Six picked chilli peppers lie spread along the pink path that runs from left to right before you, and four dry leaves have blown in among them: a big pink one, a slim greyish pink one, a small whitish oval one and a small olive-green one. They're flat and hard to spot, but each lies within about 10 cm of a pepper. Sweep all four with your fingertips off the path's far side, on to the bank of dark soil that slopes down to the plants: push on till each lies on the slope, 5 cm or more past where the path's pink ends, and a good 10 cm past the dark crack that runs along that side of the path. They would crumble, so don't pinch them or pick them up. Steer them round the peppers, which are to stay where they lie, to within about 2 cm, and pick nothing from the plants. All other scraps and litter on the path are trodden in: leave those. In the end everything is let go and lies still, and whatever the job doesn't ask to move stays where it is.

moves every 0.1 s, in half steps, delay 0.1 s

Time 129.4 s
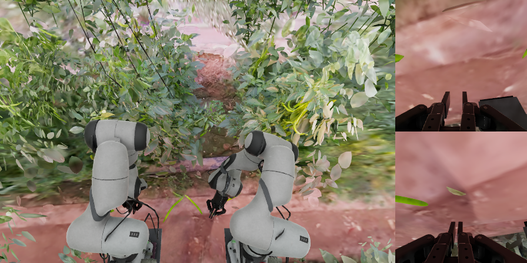C557 R520864331464572440585499448008e572705363 L406843333491591460598500479022e427673358

hold
R501516498
R502532497
R502536497
R500542496
R498540496
R497536498
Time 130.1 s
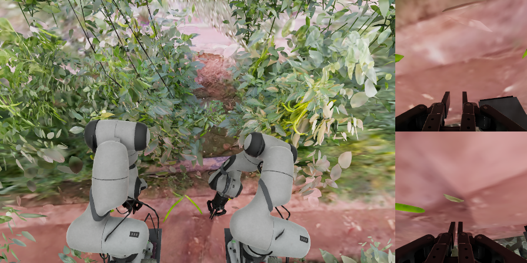C557 R521868330464572440585499447008e572708363 L406843333491591460598500479022e427673358

R496532500
R497528501
R497522501
R497518501
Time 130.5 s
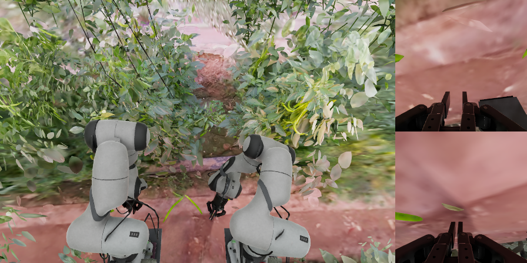C557 R521872330464572440585499447008e572711362 L406843333491591460598500479022e427673358

R498516499
R498514499
R498514499
R497512498
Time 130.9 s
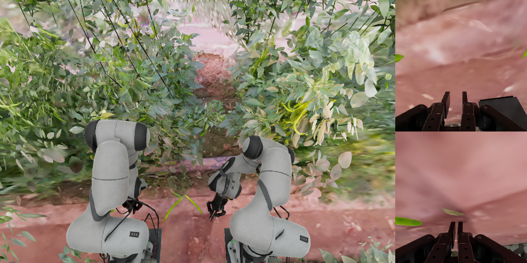C557 R521873331464572440585498447008e572713362 L406843333491591460598500479022e427673358

R497512498
R498510496
R498510496
R499508497e490508501
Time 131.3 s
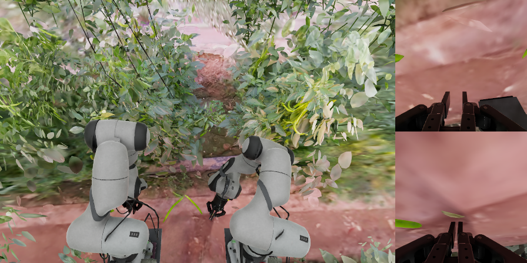C557 R521874330464572440585498447008e571714362 L406843333491591460598500479022e427673358

R498508499e490506501
R497508498
R494506499
R497504498
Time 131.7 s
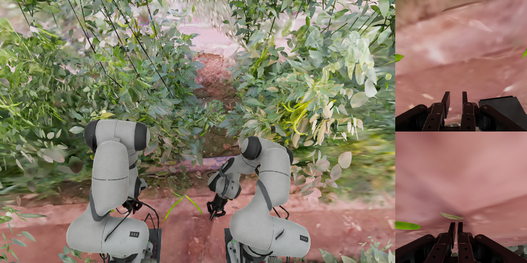C557 R521875330465572440585498448008e571714362 L406843333491591460598500479022e427673358

R498504499
R498504499
R500504500
R500504500
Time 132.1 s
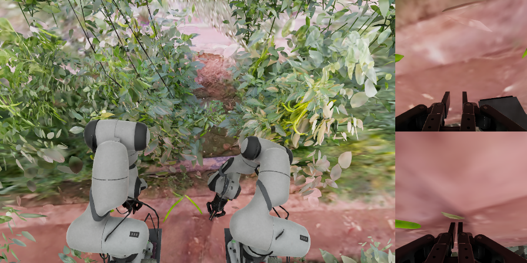C557 R521875330464572440585500448008e570714362 L406843333491591460598500479022e427673358

R500504500
R500504500
R500504500
R500504500
R500504500
R500504500
R501504503
R501502503
R503502507
R504502509
R506502513
R507502519
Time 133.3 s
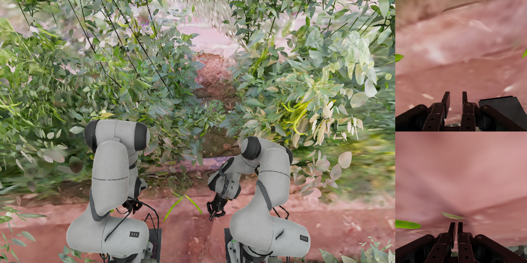C557 R521875330464571440585500448008e570714362 L406843333491591460598500479022e427673358

R511502524
R514502527
R517502529
R518502532
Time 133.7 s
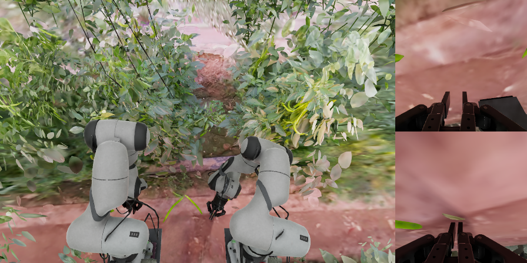C557 R521875331463570439585499448008e570714362 L406843333491591460598500479022e427673358

R519502533
R521502534
R523502535
R524502536
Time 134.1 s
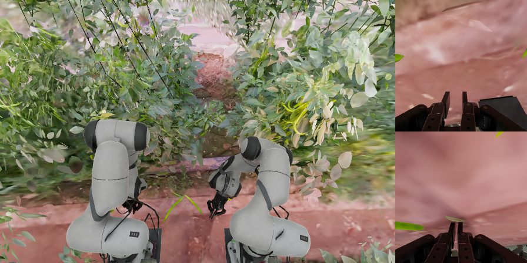C557 R522875333463570439586499448008e570714362 L406843333491591460598500479022e427673358

R526502537e496490502
R526502537e496490502
R528504539505494496500
R531504541505488496500
